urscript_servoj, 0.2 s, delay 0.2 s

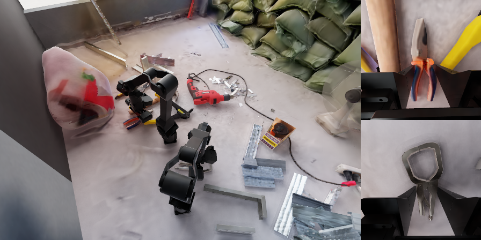R joints 59 77 36 -49 0 73, 93 -7 14, 0 0 -100, -24 -97 0, 39. L joints 131 84 42 -48 0 102, -139 326 16, 0 -1 -100, 47 -88 1, 38. Camera -39 -348 825, 11 60 -79, 98 -18 0
servoj([1.0344, 1.3398, 0.6246, -0.8561, 0.0001, 1.2761]) # right
rq_move(139) # right
servoj([2.2786, 1.4608, 0.7307, -0.8458, -0.0020, 1.7850]) # left
rq_move(143) # left

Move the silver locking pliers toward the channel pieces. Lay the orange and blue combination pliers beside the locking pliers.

servoj([1.0334, 1.3402, 0.6244, -0.8569, -0.0023, 1.2761]) # right
rq_move(255) # right
servoj([2.2785, 1.4630, 0.7325, -0.8476, -0.0020, 1.7852]) # left
rq_move(255) # left
